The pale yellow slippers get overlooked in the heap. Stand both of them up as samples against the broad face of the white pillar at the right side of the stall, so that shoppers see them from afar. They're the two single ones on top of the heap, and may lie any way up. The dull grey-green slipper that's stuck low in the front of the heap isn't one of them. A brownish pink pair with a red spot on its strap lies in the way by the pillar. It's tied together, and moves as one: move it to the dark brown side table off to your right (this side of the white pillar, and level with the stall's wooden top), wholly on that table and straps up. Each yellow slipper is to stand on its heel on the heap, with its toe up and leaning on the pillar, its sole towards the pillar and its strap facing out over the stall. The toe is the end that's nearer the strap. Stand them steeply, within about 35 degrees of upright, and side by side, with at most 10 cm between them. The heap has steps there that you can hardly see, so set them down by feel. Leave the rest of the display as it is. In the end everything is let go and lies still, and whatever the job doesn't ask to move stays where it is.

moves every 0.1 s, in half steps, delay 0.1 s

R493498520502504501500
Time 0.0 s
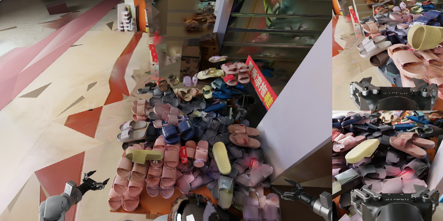C547 R661746334465557574590499544102e636720210 L402745344534554577590503457102e399715202

R486496542505510504500
R470494570508514506500
R464492588510516507500e509502514
R455492604510518507500e516498522
R452496611507522508500
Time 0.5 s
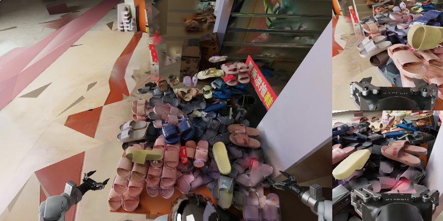C547 R658744350473551582595501531102e637721213 L402745344534554577590503457102e399715202

R446494617504522508500
R447490618501522508500e542480561
R449490619494522508500e556448582
R451502616484520505500
R455502614475520504500
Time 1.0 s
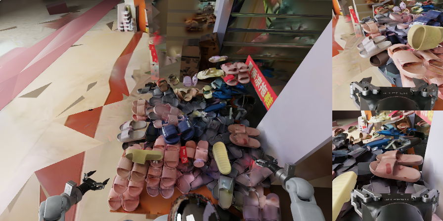C547 R646742384491551585599510504102e647712233 L402745344534554577590503457102e399715202

R462500611465522504500
R474500595459518502500
R485502581457514501500
R511498558458514499500e453294644
R509498549462510497500e415298638
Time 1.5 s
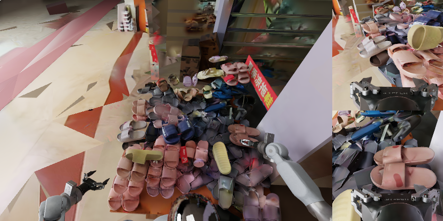C547 R637743405498576566598515486102e652680266 L402745344534554577590503457102e399715202

R520500530472510497500
R519498524481506496500
R514506508490504497500e443438550
R514502501496502495500e476474519
R507502498
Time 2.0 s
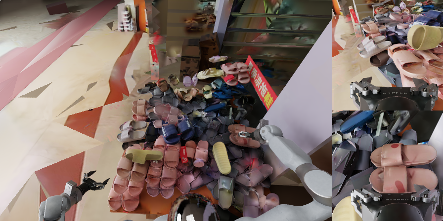C547 R639743411502586550597511478102e635649290 L402745344534554577590503457102e399715202

hold
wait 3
R504514518
R509528539
R511538546500498500500e468504563
R513538547e465504564
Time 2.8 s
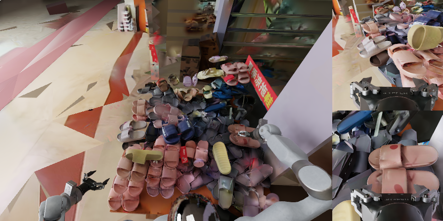C547 R639746416500586551597512479102e633650295 L402745344534554577590503457102e399715202

R516534532
R510532523
R504528521
R500528520e477504535
R500524517e476502532
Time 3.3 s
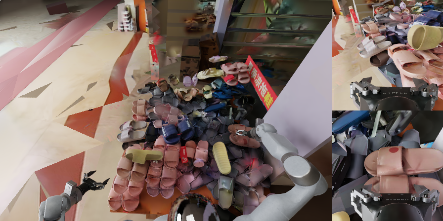C547 R641755424500586551597512479102e628653305 L402745344534554577590503457102e399715202

R504524511
R505514506500500500460
R500506503502500501460
R502500501500500500460
R497500500500500500460
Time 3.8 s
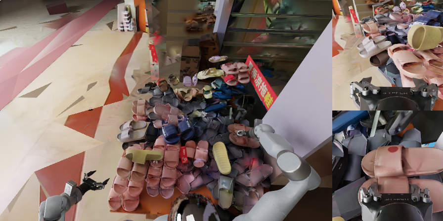C547 R642758426501586551597511479074e626653309 L402745344534554577590503457102e399715202

R497500500500500500460
R497500500500500500460
R497500500500500500460
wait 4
R492478497
R488456493
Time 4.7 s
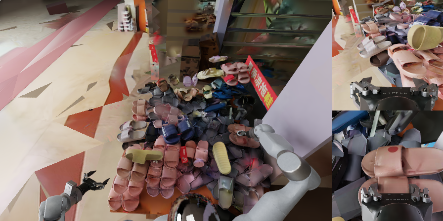C547 R641758426501586550597511479074e626652308 L402745344534554577590503457102e399715202

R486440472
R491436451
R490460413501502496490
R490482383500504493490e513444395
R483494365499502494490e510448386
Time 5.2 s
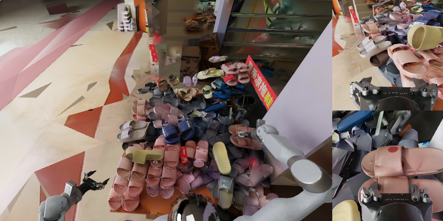C547 R637747409504586550597508478074e628642291 L402745344534554577590503457102e399715202

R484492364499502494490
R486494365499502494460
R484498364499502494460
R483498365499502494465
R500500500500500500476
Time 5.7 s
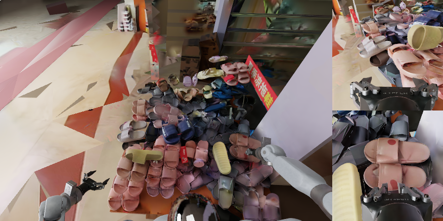C547 R633745375510586550597503476008e629634266 L402745344534554577590503457102e399715202

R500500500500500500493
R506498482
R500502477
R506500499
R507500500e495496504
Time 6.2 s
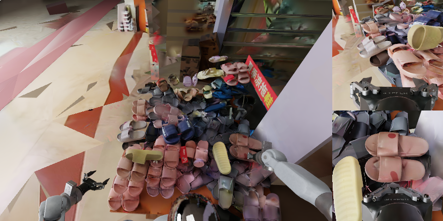C547 R632745374510586550597503476000e629633260 L402745344534554577590503457102e399715202

R507500500
R507502500
R504500501
hold
hold
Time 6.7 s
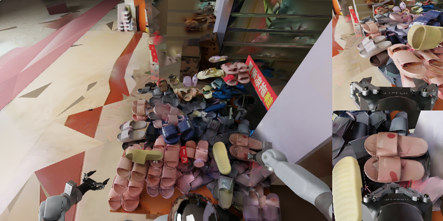C547 R633745375510586550597503476000e629633262 L402745344534554577590503457102e399715202

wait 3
R502502514500500503540
R503506530500500507540
R504508538498502509540
R506508539498502509540e493498547
R504508538498500509540e487494548
R510506537498500506540
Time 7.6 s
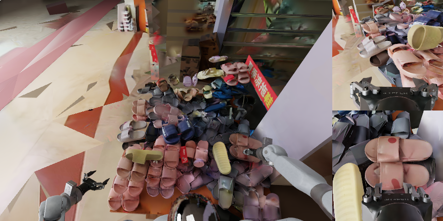C547 R634747383504587549597509476069e629634270 L402745344534554577590503457102e399715202

R508508536500502507529
R505512536500502507516
R502518531500500507506e495506541
R501520528e492504541
R504524521
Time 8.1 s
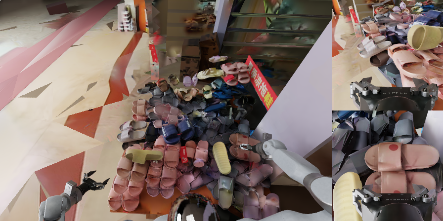C547 R635749391500587549596514475098e629636279 L402745344534554577590503457102e399715202

R500526520499502502500
R497526518
R500526517
R498528516
R498528516
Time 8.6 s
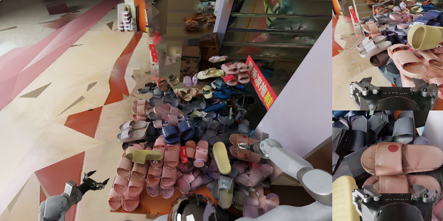C547 R636756396500587549596514474098e629639286 L402745344534554577590503457102e399715202

R498526513
R497522510
R498512506500500503460
R498504503500500503460
R499500502500500500460
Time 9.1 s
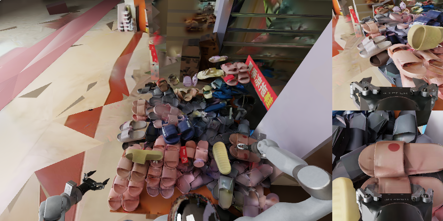C547 R636760398500587549596515474075e629641290 L402745344534554577590503457102e399715202

R497502500500500500460
R497502500500500500460
R497502500500500500460
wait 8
R498486499
R497472498
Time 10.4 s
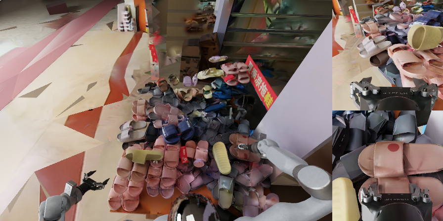C547 R636760398499587548596515475075e629641289 L402745344534554577590503457102e399715202

R498464499
R499464502
R499478502
R499490502
hold
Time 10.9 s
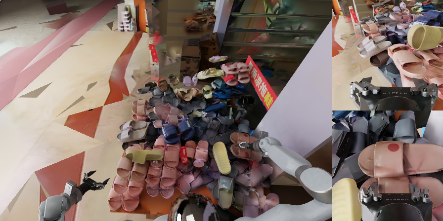C547 R635755398499588548596515475075e628638286 L402745344534554577590503457102e399715202

R499496502
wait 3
R498480489
R499464474
R500472433
R499492394
R493506368499500504490
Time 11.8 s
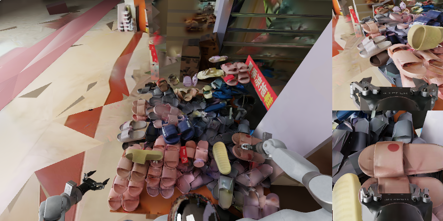C547 R636749385500587549596514474075e627634274 L402745344534554577590503457102e399715202

R491504364
R495502366e465466397
R497502366499502504490e446460408
R516506365496504499490
R527510370492504497490
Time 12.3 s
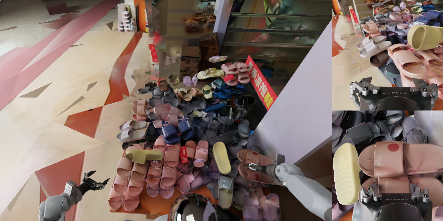C547 R636749354498588548595516474075e622628250 L402745344534554577590503457102e399715202

R540512383491506496490e447470458
R551514391489506494490e447470481
R566518397487506490490
R574520403486508489490
R586520417487508490490
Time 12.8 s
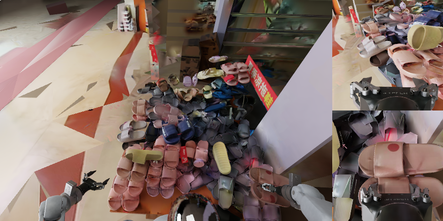C547 R650754323507592538595506469075e612623241 L402745344534554577590503457102e399715202

R597520427489508492490e504496528
R608520446492506494490e522504541
R615522453491506496490
R621520471494504495490
R623518482495502496490
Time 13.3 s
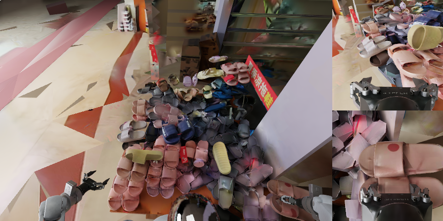C547 R674758311513594531594499465075e616625246 L402745344534554577590503457102e399715202

R625518486495504496490
R630516487495504496490e557544545
R626524489e560552547
R627530487495502496490
R614550488495502496490
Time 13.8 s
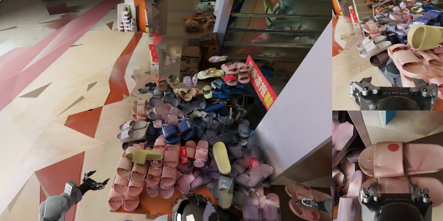C547 R704763308514595528593497463075e632637255 L402745344534554577590503457102e399715202

R602562491
R575580493498502499490
R559588494
R535594496
R521598496e533572509
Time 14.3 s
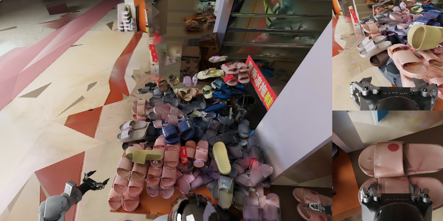C547 R725784307516595526592495462075e647659259 L402745344534554577590503457102e399715202

R510602497
R504602495
R501588496
R500574500
R503548500
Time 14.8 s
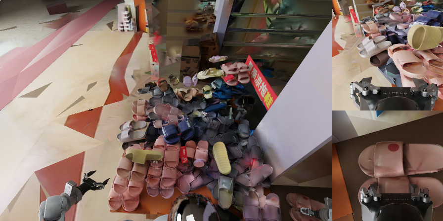C547 R725806307516595526592495462075e653675259 L402745344534554577590503457102e399715202

R501532498
R505514496
R502506497
R501502496
R501502496
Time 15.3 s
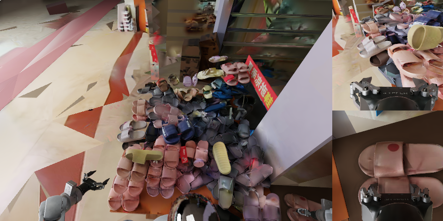C547 R726811307516595527592495462075e654681258 L402745344534554577590503457102e399715202

R499502494
R501502496
hold
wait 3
R498506499
R500510500
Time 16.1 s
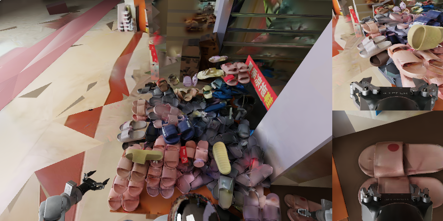C547 R726812306516595526592495462075e654681258 L402745344534554577590503457102e399715202

R500510500
R500500500
R500500500
R498500499
hold
R498500499500500500528
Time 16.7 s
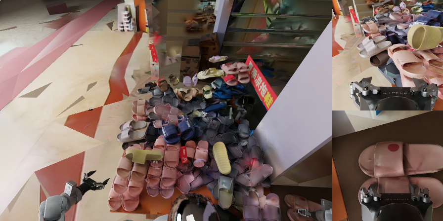C547 R726812307516595526592495462075e654681257 L402745344534554577590503457102e399715202

R498500499500500500528
R500500500500500500524
R497502500500500500508
hold
hold
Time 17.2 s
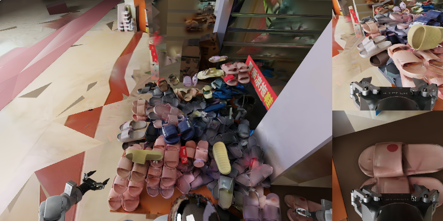C547 R726812307516595526592495462102e654681258 L402745344534554577590503457102e399715202

hold
hold
R496476495
R494454488
R490432483
R482426481
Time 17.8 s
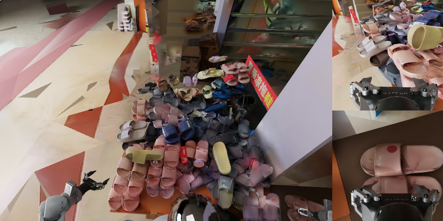C547 R725803305517595527592495462102e651671259 L402745344534554577590503457102e399715202

R472412491500494500500
R464402505501488498500
R456388515504486498500
R451380519504486498500
R446380519504486498500
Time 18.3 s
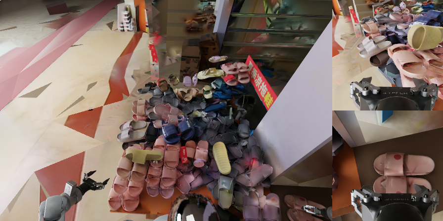C547 R716777306516594530595494470102e641648261 L402745344534554577590503457102e399715202

R439384525504486498500
R423400530503486500500
R410412540503486500500
R392438552503488500500
R381458556503490500500
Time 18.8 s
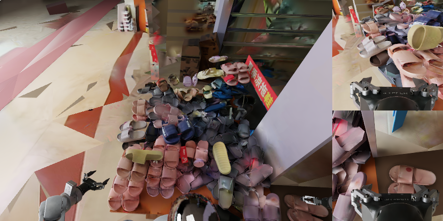C547 R697751315514593535598492481102e623629259 L402745344534554577590503457102e399715202

R371484556502490501500
R370498558500492500500
R367508558499494502500
R369510559499492502500
R371510556499492502500
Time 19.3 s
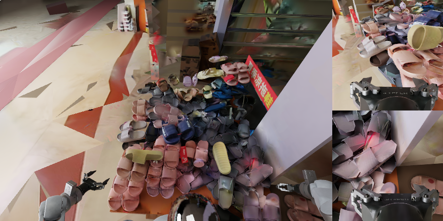C547 R666749331513592537599491487102e609619260 L402745344534554577590503457102e399715202

R371510556499492502500
R371510556500492500500
R371510556498492499500
R371510553497492500500
R372510555497492500500e480494527
